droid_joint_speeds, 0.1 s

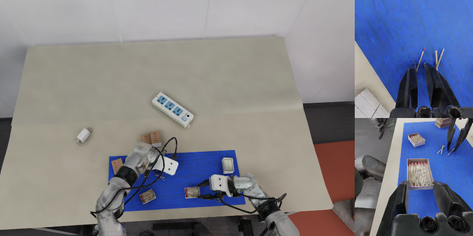R joints -42 -56 57 16 44 -13 61, 252 -66 51, -6 88 -47, 100 6 -1, 32. L joints -77 34 -81 45 -14 -1 -67, 336 69 16, -5 -26 -96, -92 39 -6, 11. Camera 60 19 1020, 44 -1 -90, 0 -100 1

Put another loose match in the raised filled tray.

[0.00, 0.00, 0.00, 0.00, 0.00, 0.00, 0.00, 0.62, 0.01, -0.01, 0.00, 0.04, 0.00, -0.04, -0.01, 0.99]
